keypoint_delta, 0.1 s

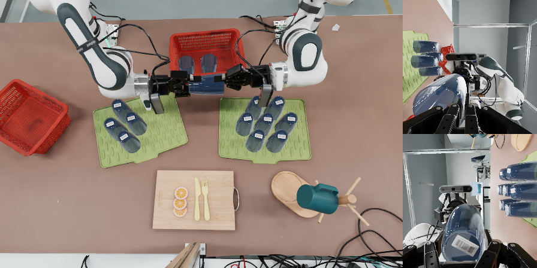R -29 746 476, 100 0 2, 0 100 1, 66. L 33 711 471, -100 4 -3, -4 -100 0, 8. Camera 1040, -3 93 35, 100 3 0

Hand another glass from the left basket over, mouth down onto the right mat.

R500497500499540501500459499 L494500502501505504500490504
